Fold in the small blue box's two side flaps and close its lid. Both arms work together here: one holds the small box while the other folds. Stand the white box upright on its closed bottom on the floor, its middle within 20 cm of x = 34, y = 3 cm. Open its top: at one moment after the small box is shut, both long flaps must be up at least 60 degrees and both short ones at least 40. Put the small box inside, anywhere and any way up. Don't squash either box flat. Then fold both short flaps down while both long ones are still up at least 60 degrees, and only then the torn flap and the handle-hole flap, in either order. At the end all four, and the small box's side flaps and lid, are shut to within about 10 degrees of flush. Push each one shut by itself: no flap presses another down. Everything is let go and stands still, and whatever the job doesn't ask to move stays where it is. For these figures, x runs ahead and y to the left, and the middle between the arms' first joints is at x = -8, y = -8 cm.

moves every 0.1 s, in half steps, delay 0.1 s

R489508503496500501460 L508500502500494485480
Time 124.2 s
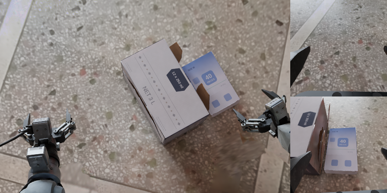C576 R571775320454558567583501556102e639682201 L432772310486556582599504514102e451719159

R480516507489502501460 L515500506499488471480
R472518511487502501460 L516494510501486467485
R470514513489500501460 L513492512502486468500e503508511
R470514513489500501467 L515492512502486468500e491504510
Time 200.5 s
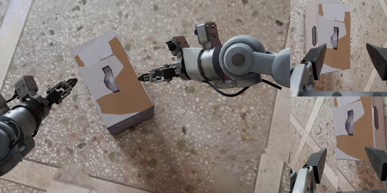C576 R501753327434575508572559537060e632668293 L452745319533574559571440536059e388682193

R520472510
R515476506499500502500
R511480505
R511486505
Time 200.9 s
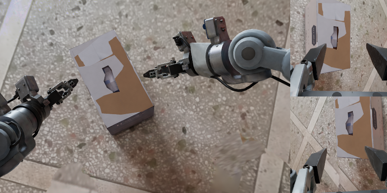C576 R504748328433574507571560536060e635665291 L453746319533574559571440536059e388682193

R509486505
R509488505499500502500
R507488504
R509488505e507480498
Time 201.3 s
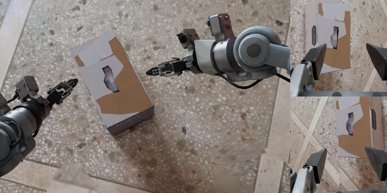C576 R506745329433574507571561536060e636664290 L452746319533574559571440536059e388682193

R505492503e504484501
R504498501
hold
hold
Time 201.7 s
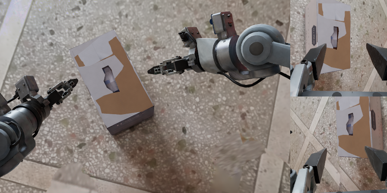C576 R506744329433574507571561536060e637662290 L452746319533574559571440536059e388682193

hold
hold
hold
hold
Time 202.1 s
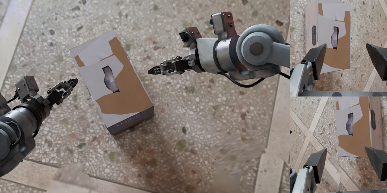C576 R507744329433574507571561536060e637662290 L452746319533574559571440536059e388682193

hold
hold
hold
hold
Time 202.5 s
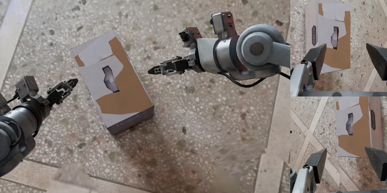C576 R507744329433574507571561536060e637662290 L452746319533574559571440536059e388682193

hold
hold
hold
hold
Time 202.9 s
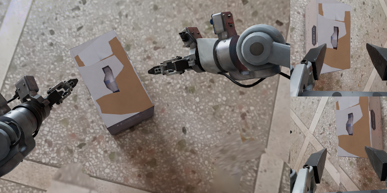C576 R507744329433574507571561536060e637662290 L452746319533574559571440536059e388682193

done
